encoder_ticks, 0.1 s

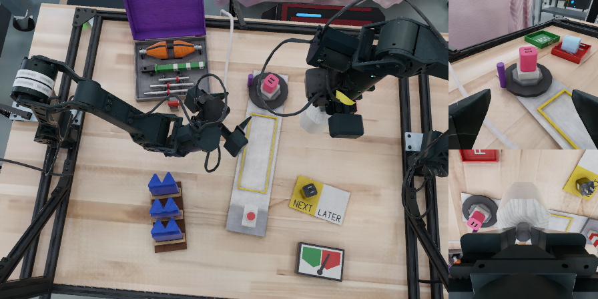R joints -13 89 91 -81 -3 -19, 58 -163 221, -2 20 -98, -99 -11 0, 18. L joints -5 107 46 28 -46 -25, 86 22 91, 67 -64 -37, -69 -72 0, 79. Camera -258 27 964, 26 2 -97, 8 -100 0
1897,3057,3080,1125,2010,1835,18,1991,3270,2576,2367,1519,1761,79

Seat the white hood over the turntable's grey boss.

1832,3210,3232,1123,1997,1759,4,1991,3270,2576,2367,1519,1761,80
